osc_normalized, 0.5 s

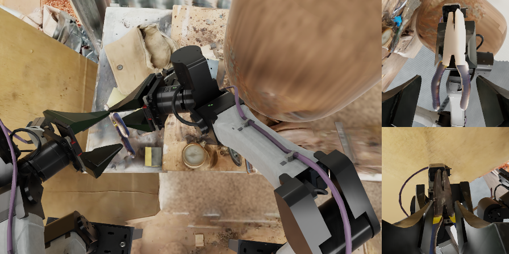R 259 165 196, -4 93 -36, -52 -33 -79, 29. L 214 174 213, 76 -55 -35, 54 22 81, 78. Camera 55 1 778, 32 2 -95, 11 -99 1

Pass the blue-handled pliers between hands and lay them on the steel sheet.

[-0.007, -0.004, -0.001, 0.004, 0.012, 0.005, 0.99, 0.037, -0.050, -0.020, -0.010, 0.017, 0.009, -0.80]
